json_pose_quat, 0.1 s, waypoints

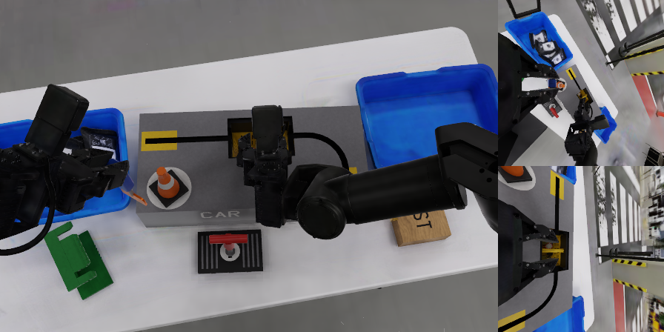R 562 -24 153, 70 -8 -71, -11 -99 0, 42. L 463 227 371, 43 -36 -83, -64 -77 0, 24. Camera 139 71 1118, 36 -6 -93, -16 -99 0
{"right": {"position": [0.562, -0.024, 0.153], "rotation": [0.024, 0.922, -0.053, 0.382], "gripper": 0.042}, "left": {"position": [0.463, 0.227, 0.371], "rotation": [0.102, 0.898, -0.326, 0.276], "gripper": 0.024}}

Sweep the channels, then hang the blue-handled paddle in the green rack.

{"right": {"position": [0.562, -0.023, 0.151], "rotation": [0.023, 0.923, -0.053, 0.382], "gripper": 0.043}, "left": {"position": [0.462, 0.232, 0.361], "rotation": [0.098, 0.902, -0.317, 0.278], "gripper": 0.000}}
